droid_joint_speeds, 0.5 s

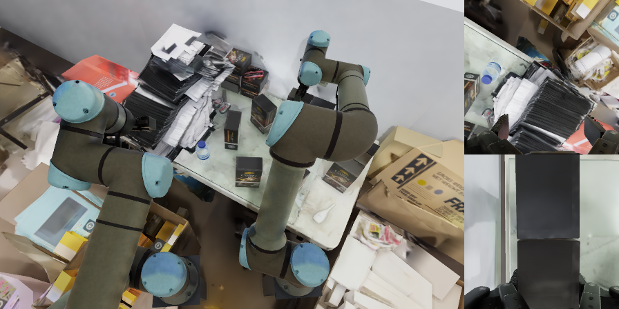R joints 69 -58 77 -110 -90 -76, 695 -332 133, 0 0 -100, -83 55 0, 60. L joints 74 -126 113 -103 -82 -14, 370 279 409, 46 2 -89, -1 100 2, 87. Camera -103 23 1041, 50 -3 -86, -6 -100 0

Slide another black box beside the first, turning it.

[0.00, 0.00, -0.01, 0.01, 0.00, -0.02, 0.08, 0.00, 0.00, 0.00, 0.00, 0.00, 0.00, 0.00]
